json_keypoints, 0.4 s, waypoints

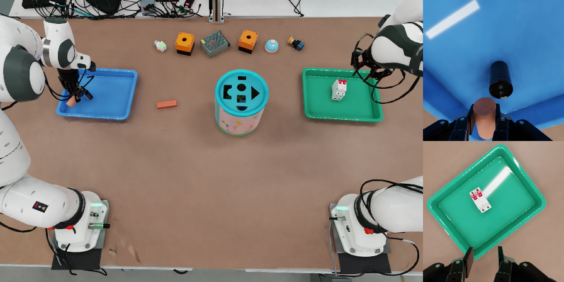R 449 -507 256, 3 -5 -100, -65 -76 2, 38. L 483 644 45, -34 22 -92, -55 -83 1, 30. Camera -98 3 1024, 36 2 -93, 1 -100 -2
{"right": {"points": [445.3, -500.7, 376.2, 468.5, -485.1, 255.9, 430.5, -529.2, 257.0]}, "left": {"points": [523.4, 617.9, 155.1, 468.9, 623.0, 45.4, 496.5, 664.8, 45.1]}}

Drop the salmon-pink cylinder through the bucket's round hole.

{"right": {"points": [451.6, -522.0, 370.8, 472.0, -500.5, 250.9, 432.2, -543.5, 250.7]}, "left": {"points": [518.1, 617.9, 179.6, 470.0, 637.8, 71.0, 481.1, 654.5, 71.0]}}
